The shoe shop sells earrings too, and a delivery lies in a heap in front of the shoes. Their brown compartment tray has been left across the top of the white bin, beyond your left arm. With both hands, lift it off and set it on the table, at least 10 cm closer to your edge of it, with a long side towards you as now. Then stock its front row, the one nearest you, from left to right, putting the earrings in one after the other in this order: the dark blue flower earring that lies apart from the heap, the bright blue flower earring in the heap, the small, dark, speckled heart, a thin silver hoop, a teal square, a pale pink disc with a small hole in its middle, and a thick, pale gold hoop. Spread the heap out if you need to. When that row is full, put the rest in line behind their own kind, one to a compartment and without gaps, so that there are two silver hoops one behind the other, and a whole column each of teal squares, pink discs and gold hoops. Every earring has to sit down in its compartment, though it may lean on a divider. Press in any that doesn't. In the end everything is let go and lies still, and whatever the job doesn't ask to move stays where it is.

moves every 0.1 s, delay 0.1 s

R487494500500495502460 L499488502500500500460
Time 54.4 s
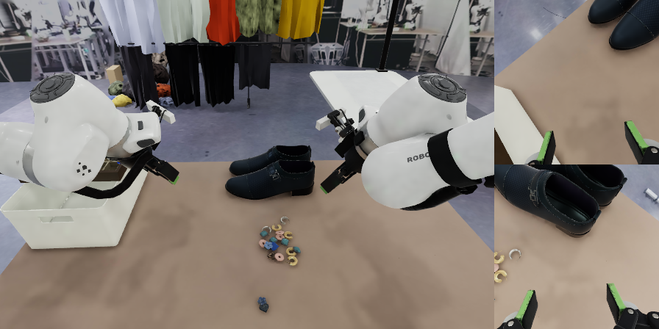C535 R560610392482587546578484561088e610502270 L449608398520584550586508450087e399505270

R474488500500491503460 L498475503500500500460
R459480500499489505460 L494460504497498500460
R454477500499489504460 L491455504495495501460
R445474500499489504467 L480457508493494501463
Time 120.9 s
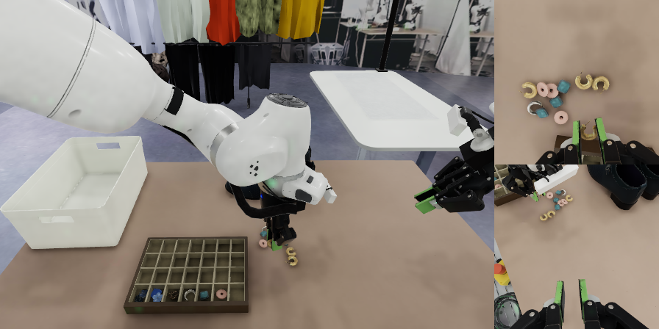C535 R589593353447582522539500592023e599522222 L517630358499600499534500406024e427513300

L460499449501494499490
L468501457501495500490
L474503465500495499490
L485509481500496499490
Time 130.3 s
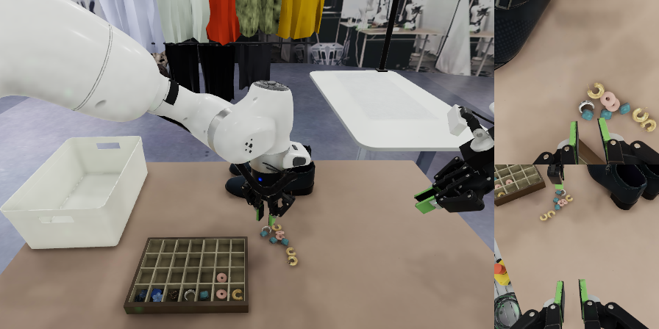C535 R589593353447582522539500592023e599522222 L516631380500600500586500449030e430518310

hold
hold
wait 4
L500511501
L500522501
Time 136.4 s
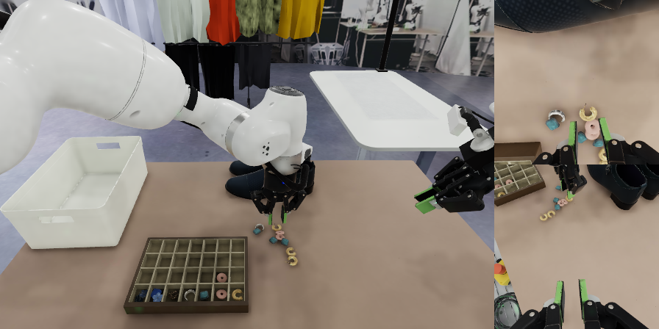C535 R589593353447582522539500592023e599522222 L523635383500600499599500512032e437523314

L501513502
L501509501
L501504501
L501502501
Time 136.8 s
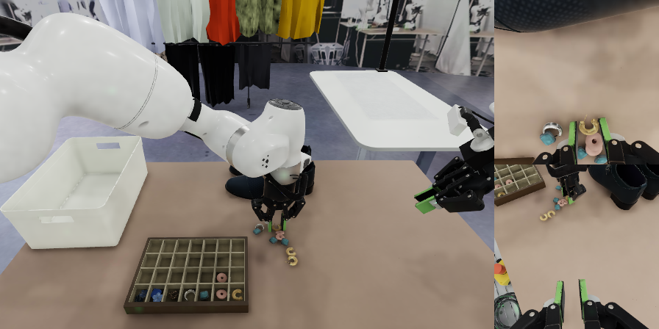C535 R589593353447582522539500592023e599522222 L523642383500600499599500512032e439525316

L501501502501500500468
L500502502501500500468
L500502501500500500471
L500502500500500500476
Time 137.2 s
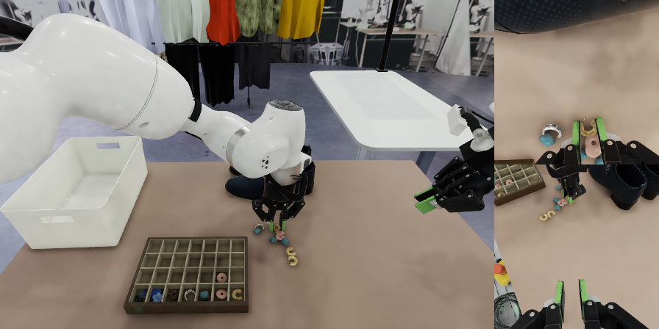C535 R589593353447582522539500592023e599522222 L523642383500600500599500512024e439525316

L500498500500500500476
L500495500500500500476
L500483500
L500472500
L500470499
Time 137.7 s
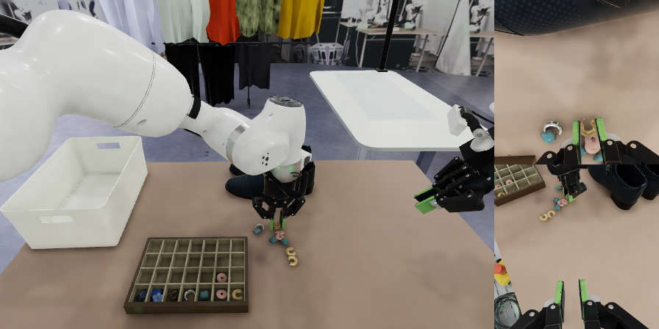C535 R589593353447582522539500592023e599522222 L523638384500600500599500512024e438524315

L500477498
L500490499
L500497499
hold
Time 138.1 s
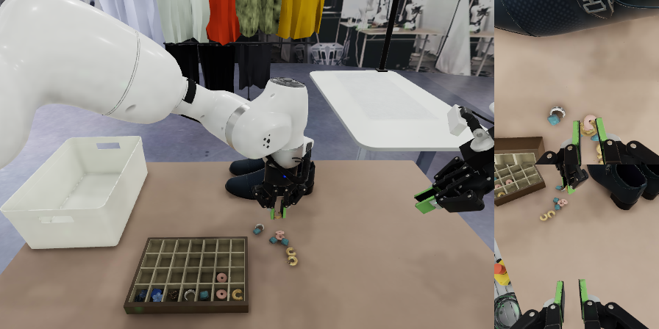C535 R589593353447582522539500592023e599522222 L523631384500600500599500512024e436522312

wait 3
L495499491
L489499482500502500490
L479498469
L475498463500502500490
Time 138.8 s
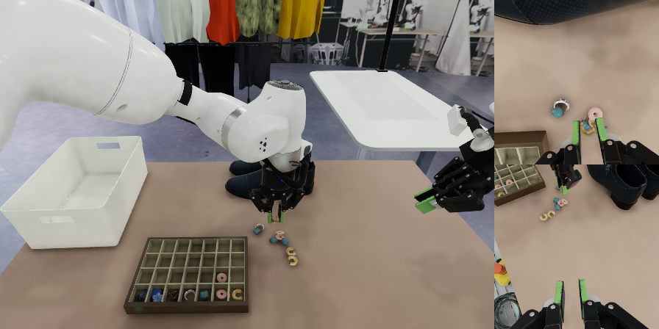C535 R589593353447582522539500592023e599522222 L521631380500600499599500511024e435520311

L470499455
L469500452500502499490
L467500451
L468499452501502499490
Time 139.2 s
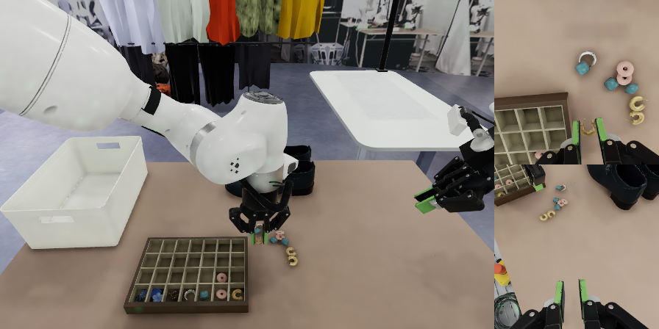C535 R589593353447582522539500592023e599522222 L509630360500600499600500508024e424511297

L474501461
L479504468500502500490
L488510483
L495514491
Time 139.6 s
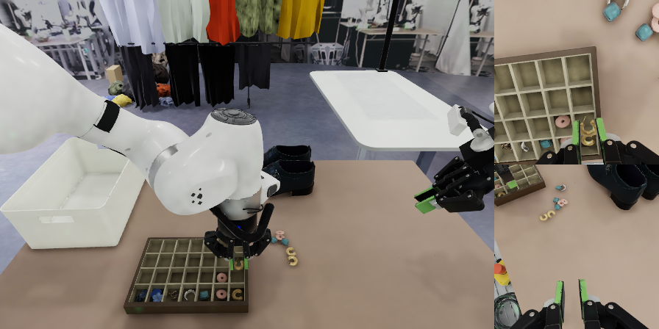C535 R589593353447582522539500592023e599522222 L498631345500600499600500505024e415506286

L500510498
L500507499
hold
hold
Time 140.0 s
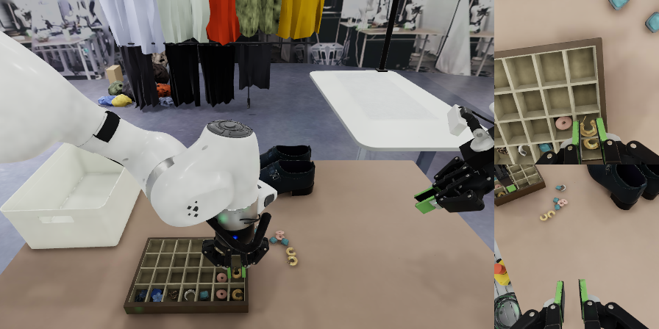C535 R589593353447582522539500592023e599522222 L498635344500600499600500505024e415506286

hold
hold
L500500500501501500514
L500499501500501500511
L500498500500500500511
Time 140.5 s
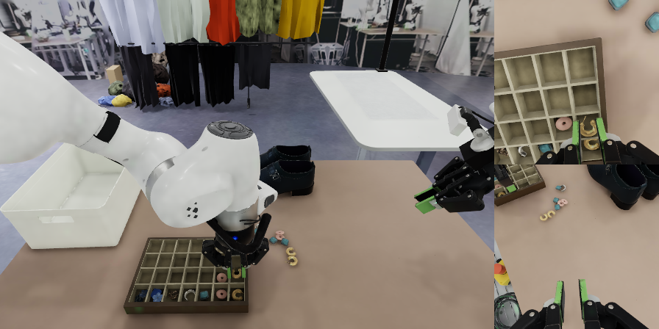C535 R589593353447582522539500592023e599522222 L498635344500600500600500505027e416506286

L500498500
L503490504
L506482509
L517484524500502500500
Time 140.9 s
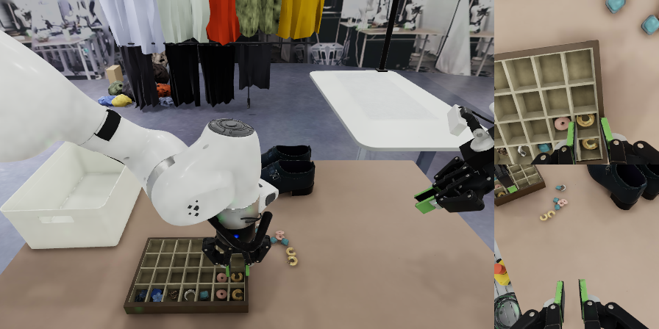C535 R589593353447582522539500592023e599522222 L499633345500600500600500505035e416507287

L526494535
L537504549499502501494
L541504554499502501494
L538499551
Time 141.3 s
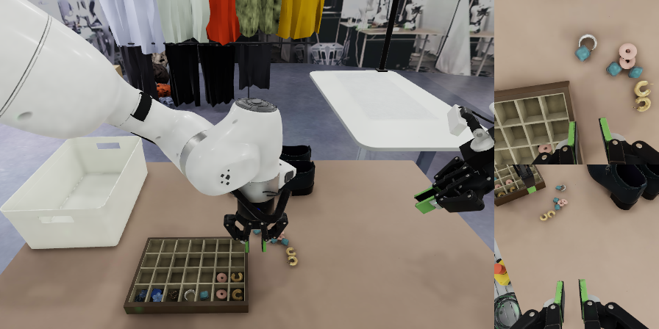C535 R589593353447582522539500592023e599522222 L511631361501600500600499502031e424511297

L533499544500502501500
L525499532
L520499526499502501500
L509499513
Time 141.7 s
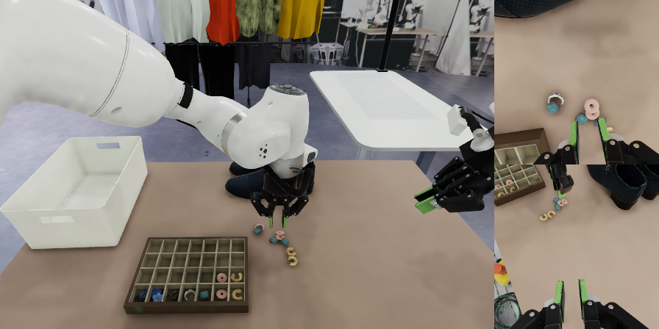C535 R589593353447582522539500592023e599522222 L523631377500600500600500500029e434520310

L503498505
L499499499
L499498499
L498499499
L498499500
hold
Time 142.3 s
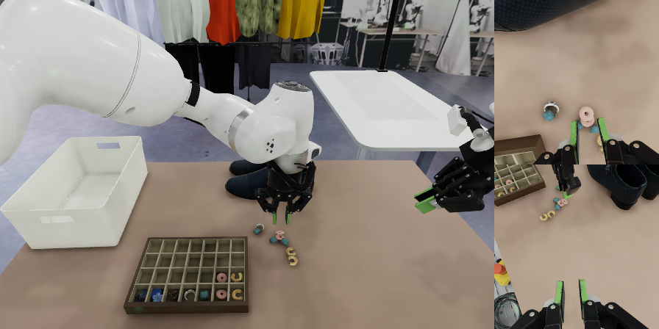C535 R589593353447582522539500592023e599522222 L525631379500600499600500499029e436522312

hold
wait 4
L501510500
L501521500
L501528500
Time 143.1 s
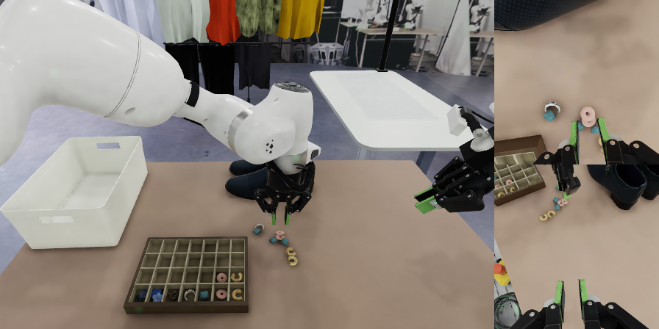C535 R589593353447582522539500592023e599522222 L525632379500600499600500499029e436522312

L501525501
L500513501
L500508501
L500504501
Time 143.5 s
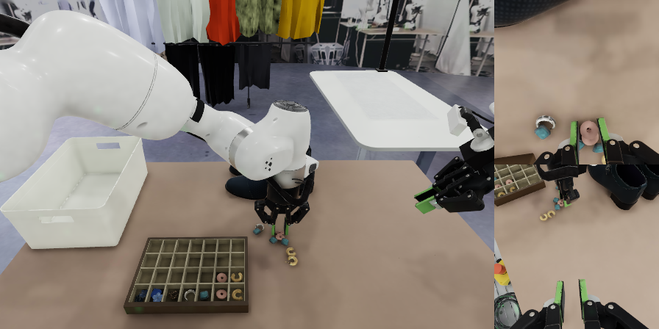C535 R589593353447582522539500592023e599522222 L525641379500600499600500499029e439525314

L501503501
L501502501501500500471
L500502501501500500471
L500502501501500500474
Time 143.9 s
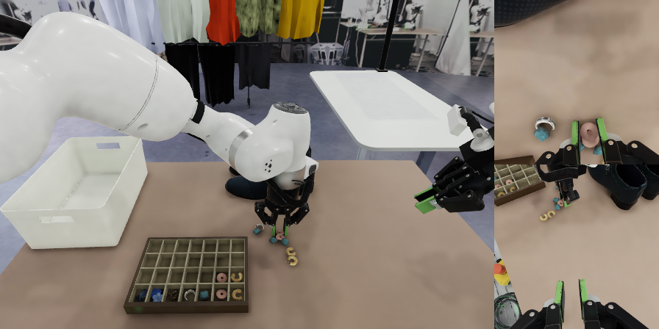C535 R589593353447582522539500592023e599522222 L525642379500600499600500499023e439525314

L500502501500500500479
L500498500500500500479
L500495500500500500479
L500483500
L500472500
L500470499
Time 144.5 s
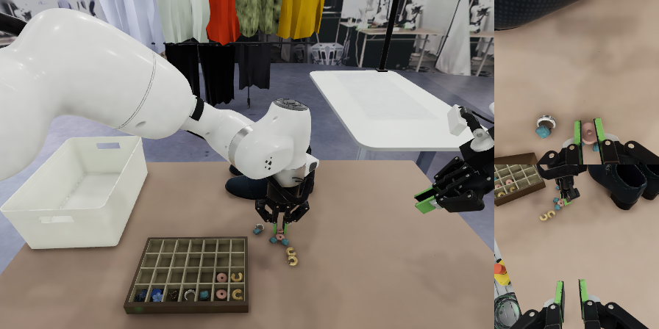C535 R589593353447582522539500592023e599522222 L525638380500600500600500499021e438524314

L500477498
L500490499
L500496499
hold
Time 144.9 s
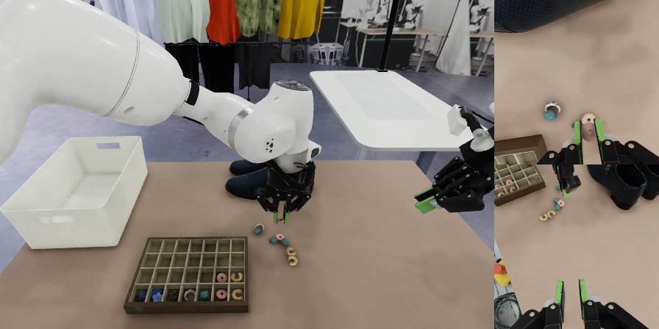C535 R589593353447582522539500592023e599522222 L525631380500600500600500499021e436521311

hold
hold
hold
L492499494500505500490
L484499488500511500490
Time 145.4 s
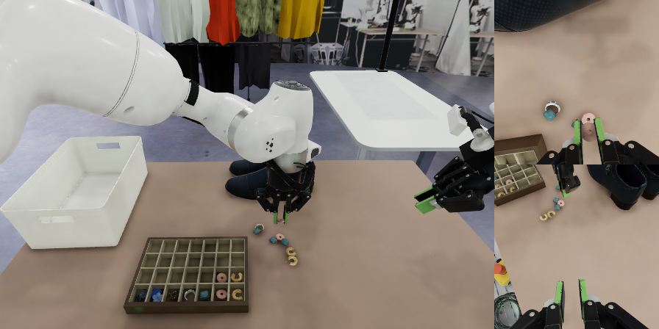C535 R589593353447582522539500592023e599522222 L525631379500600500600500499021e436521311

L472499480500512500490
L467499477500512499490
L461500472500512499490
L458500470501512499490
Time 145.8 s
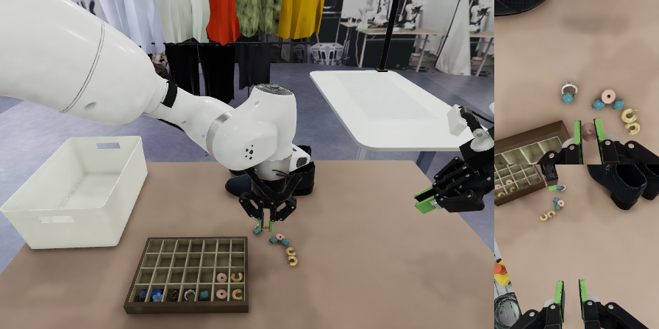C535 R589593353447582522539500592023e599522222 L513630371499600499598501479021e428515304

L456500468501513499490
L458499469500513499490
L465502475500512499490
L472505481500512499490
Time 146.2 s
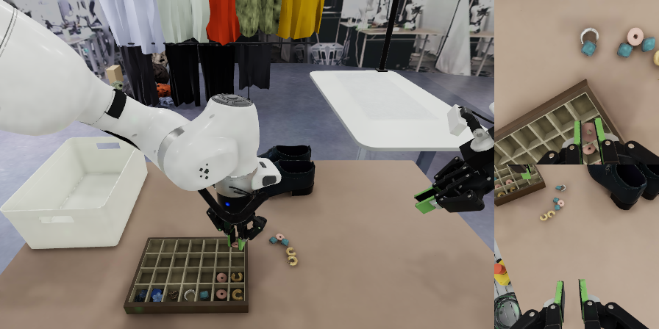C535 R589593353447582522539500592023e599522222 L496630358499600499592500461021e417508291

L485511489500510499490
L493513495500507500490
L500510500501503500490
L501507501
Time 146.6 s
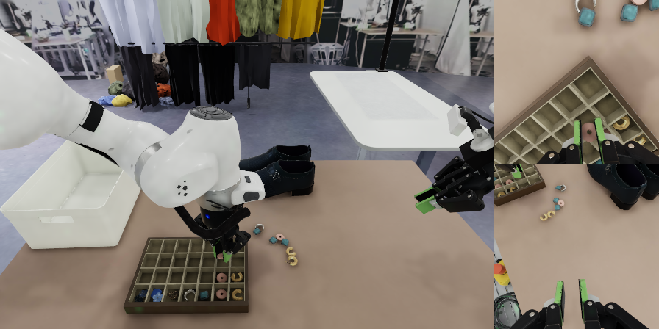C535 R589593353447582522539500592023e599522222 L490634354500600499586500450021e414506287

L500502501
hold
hold
hold
L500500501500500500514
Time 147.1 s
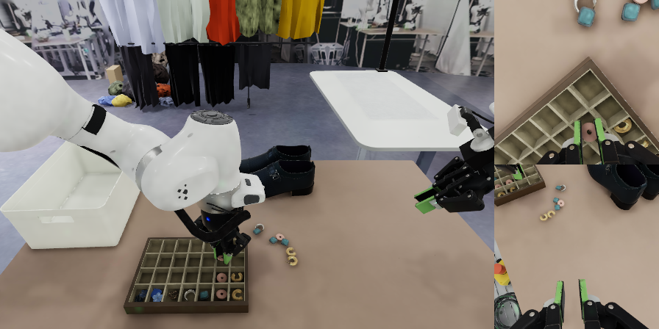C535 R589593353447582522539500592023e599522222 L490635354500600499586500449021e415506287

L500500500500500500507
L500499500500500500507
L500498500
L503491502500504500500
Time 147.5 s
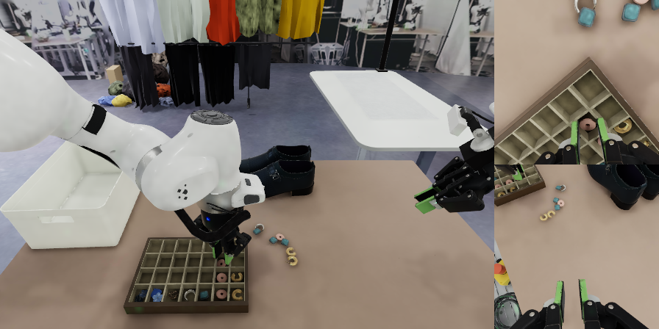C535 R589593353447582522539500592023e599522222 L490635354500600500586500449027e414506287

L507484504500507500500
L519486511500511500500
L529494517499514500500
L541502524499515501500
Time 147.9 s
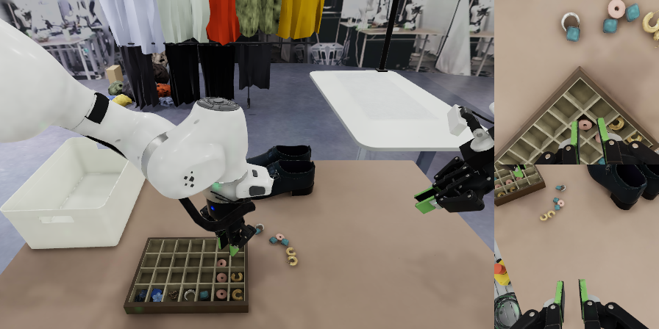C535 R589593353447582522539500592023e599522222 L495630357500600501579500439027e416507289

L546503528499515501500
L544500526500515500500
L537500523499516500500
L527500517499516501500
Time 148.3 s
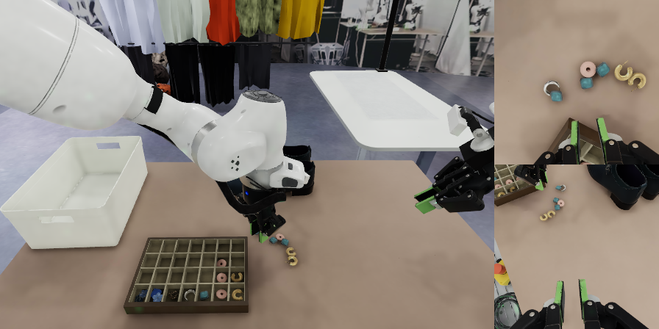C535 R589593353447582522539500592023e599522222 L511631367500600500565500424027e426512301

L523500513499515501500
L512500506500508500500
L503500502
L498499499
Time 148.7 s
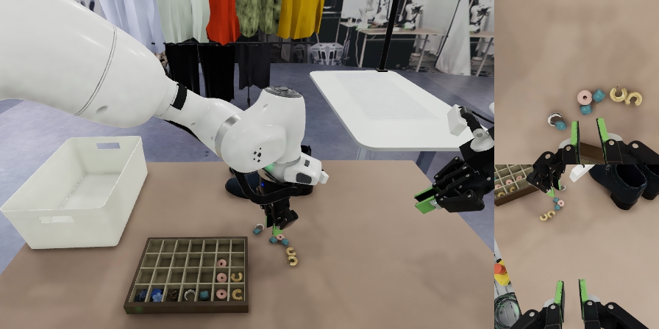C535 R589593353447582522539500592023e599522222 L520631372500600500549500413027e432517307

hold
hold
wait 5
L500511500
L501522500
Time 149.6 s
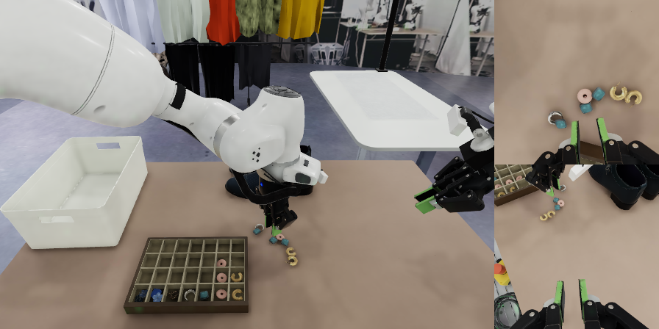C535 R589593353447582522539500592023e599522222 L519631372500600500550500413027e432517308

L502528501
L502524502
L500513502
L500508502
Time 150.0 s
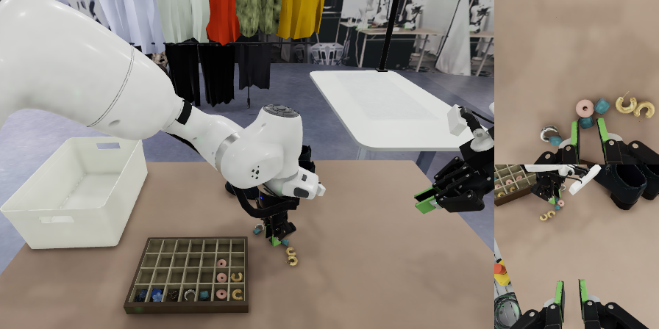C535 R589593353447582522539500592023e599522222 L520641372500600499550499413027e434520310

L501505502
L501503501
L501502501500500500472
L501501501500500500472
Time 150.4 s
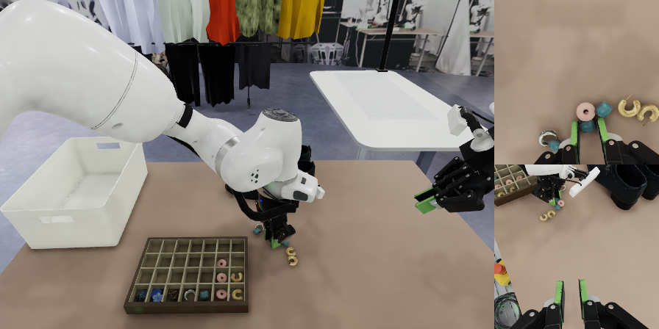C535 R589593353447582522539500592023e599522222 L520642372500600499550499413027e434520311

L500501501500500500476
L501501501500500500481
L501497501500500500481
L501494501500500500481
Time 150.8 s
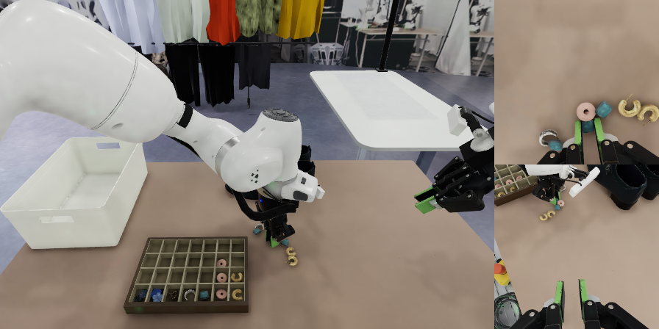C535 R589593353447582522539500592023e599522222 L520642372500600500550500413019e434520311

L500483500
L499473499
L499471499
L499477498
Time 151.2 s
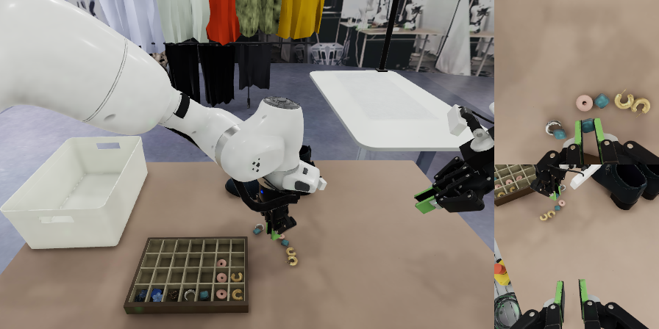C535 R589593353447582522539500592023e599522222 L520635373500600500550500413019e433518309

L500490498
L499497499
hold
hold
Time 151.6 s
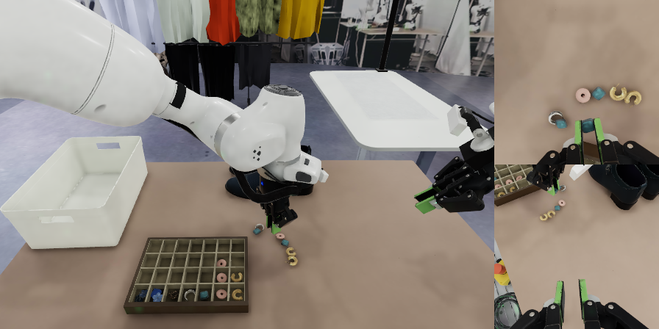C535 R589593353447582522539500592023e599522222 L520630373500600500550500413019e431517307

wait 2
L491500493500506500490
L482499486500511500490
L469498477500512500490
L462498473500512500490
L455500468500513499490
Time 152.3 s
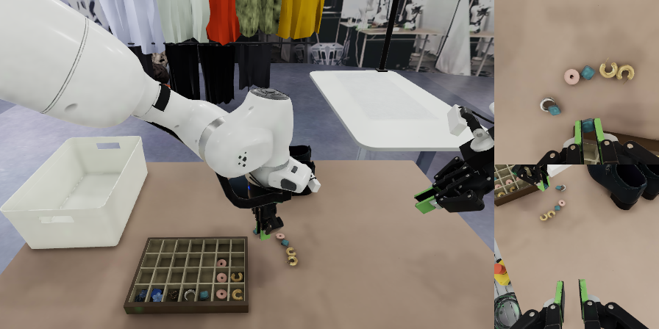C535 R589593353447582522539500592023e599522222 L513630368499600499538500407019e427514303

L452499466501513499490
L451499464501512499490
L453498465500512499490
L461502471500512499490
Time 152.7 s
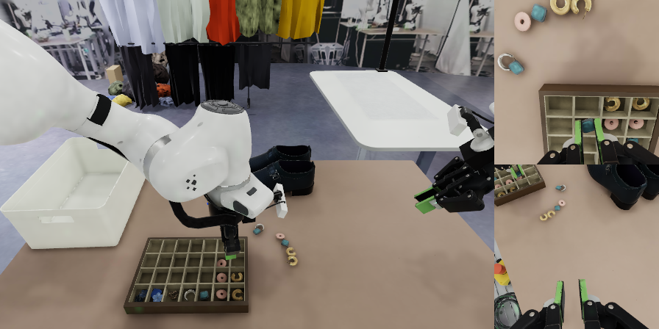C535 R589593353447582522539500592023e599522222 L494630354499600500519500402019e415506286

L467504477500512499490
L483510486500510500490
L492513494500507500490
L500510500500504500490
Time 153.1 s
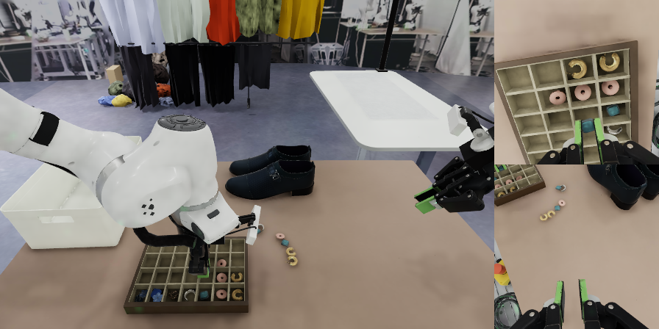C535 R589593353447582522539500592023e599522222 L480633343499600500501500400019e406505275

L500506501
hold
hold
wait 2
L500500500500500500514
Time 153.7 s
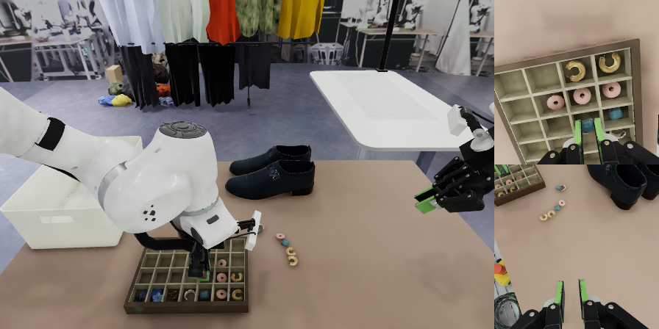C535 R589593353447582522539500592023e599522222 L480635343500600499499499400019e407505276

L500500500500500500511
L500499500500500500511
hold
L504490503500502500500
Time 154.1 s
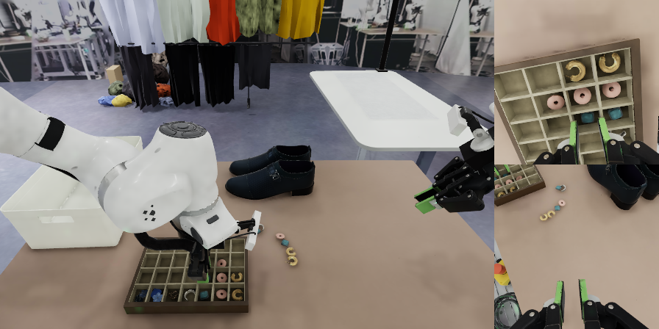C535 R589593353447582522539500592023e599522222 L480635343500600499499499400030e407505276

L508483506500505500500
L522485516500511500500
L532494523500515500500
L546503533499516500500
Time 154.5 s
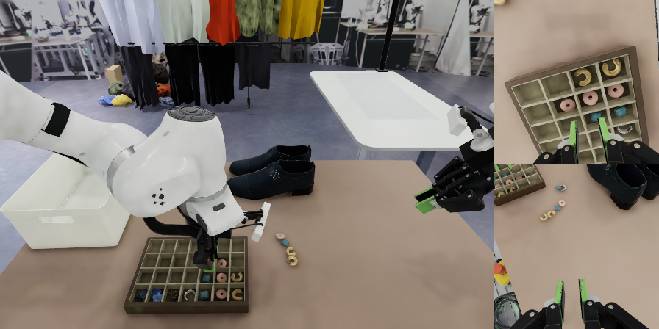C535 R589593353447582522539500592023e599522222 L486629348500600501487501401030e409505279

L551503538499516501500
L554500539500516501500
L553499537500515501500
L548500533499515500500
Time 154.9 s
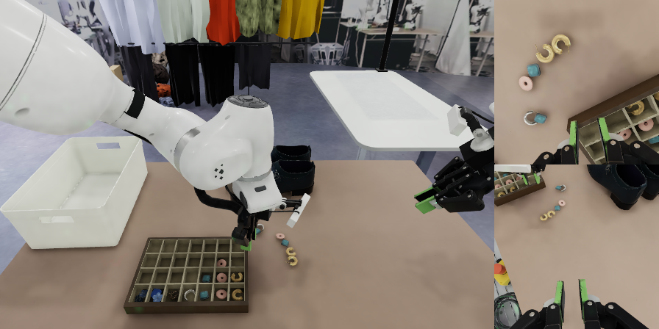C535 R589593353447582522539500592023e599522222 L505631361500600501466500406030e422510295

L542500530499516501500
L532499523499516500500
L525498517500516500500
L511498508500509500500
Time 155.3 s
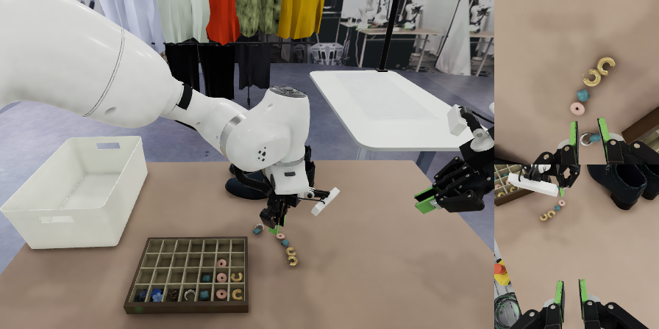C535 R589593353447582522539500592023e599522222 L523631375500600500442500418030e433519309

L503499502
hold
hold
hold
hold
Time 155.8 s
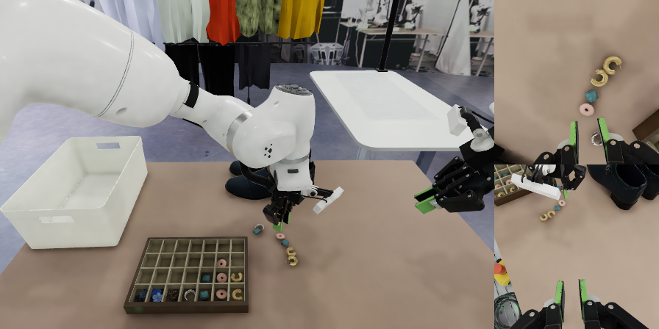C535 R589593353447582522539500592023e599522222 L525631376500600500439500421030e435520311

hold
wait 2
L500511500
L500522500
L502527501
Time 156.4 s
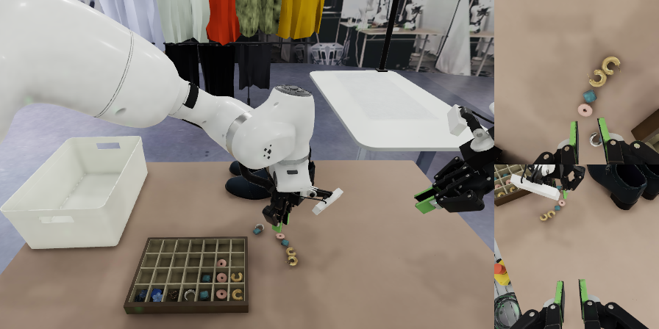C535 R589593353447582522539500592023e599522222 L525633376499600500439500421030e435521311

L502524502
L501513502
L501509501
L501504501
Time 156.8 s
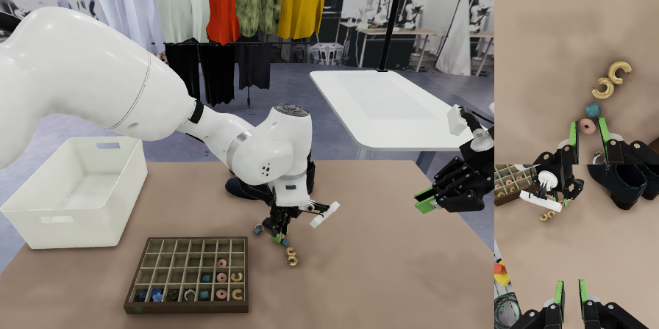C535 R589593353447582522539500592023e599522222 L525641376500600500439500421030e437523314

L501503501
L501502501500500500470
L501502501500500500470
L501501501500500500473
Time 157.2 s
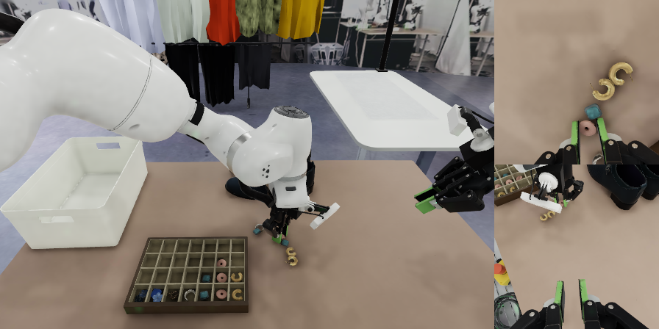C535 R589593353447582522539500592023e599522222 L525642376500600500439500421024e437523314

L501501501500500500479
L501498501500500500479
L501494501500500500479
L500482500
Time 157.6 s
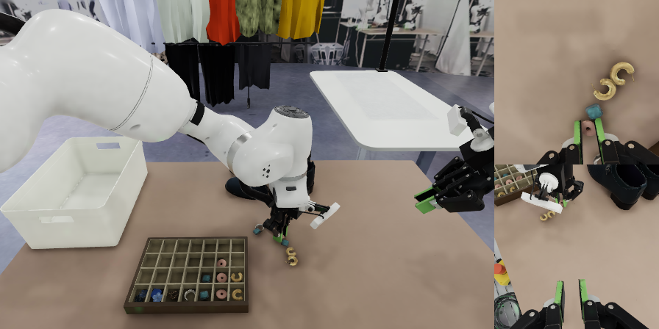C535 R589593353447582522539500592023e599522222 L525642376500600500439500421021e437524314

L499472499
L499471498
L499478498
L500491499
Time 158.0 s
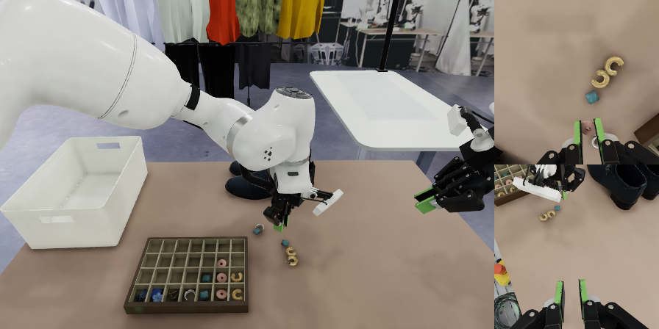C535 R589593353447582522539500592023e599522222 L525632376500600501439500421021e435521311

L500496499
hold
hold
L488500495
L478499491499498500490
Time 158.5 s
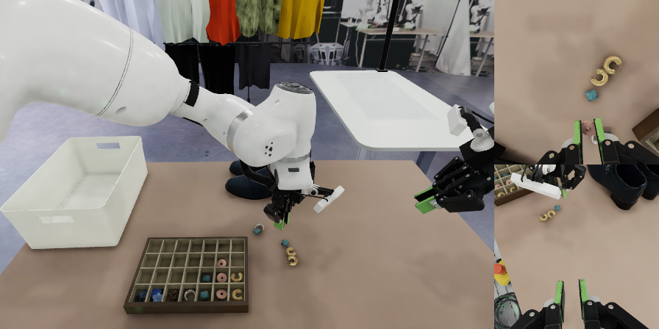C535 R589593353447582522539500592023e599522222 L525630376499600501439500421021e435520311

L462498486
L456498483500498499490
L448500480500498499490
L445499479501498499490
